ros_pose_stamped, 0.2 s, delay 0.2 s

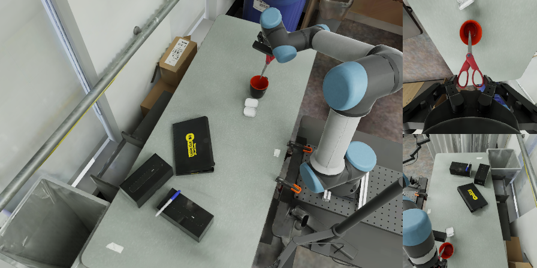R 416 -419 252, -11 -44 -89, 97 -26 1, 67. Camera 355 701 1291, 17 -49 -86, -94 -34 0
pose: {position: {x: 0.4163, y: -0.4194, z: 0.2517}, orientation: {x: 0.771, y: 0.592, z: -0.184, w: 0.146}}
gripper: {position: 0.0672}

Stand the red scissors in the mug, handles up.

pose: {position: {x: 0.4145, y: -0.4252, z: 0.2486}, orientation: {x: 0.771, y: 0.592, z: -0.185, w: 0.145}}
gripper: {position: 0.0270}
